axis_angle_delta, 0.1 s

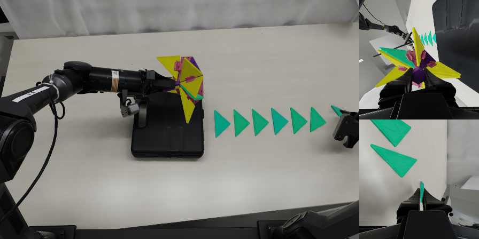R 368 -573 43, 78 1 -62, 62 -14 77, 4. L 377 -2 191, 11 -95 -31, 34 33 -88, 26. Camera -4 2 762, 44 -5 -90, -3 -100 4

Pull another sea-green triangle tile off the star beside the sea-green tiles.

right position: 0.0 -0.1 0.1; rotation: -0.31 -0.67 -0.68 0.7; gripper: 0.0
left position: 0.0 0.0 0.0; rotation: 0.81 -0.42 -0.41 0.1; gripper: 0.0
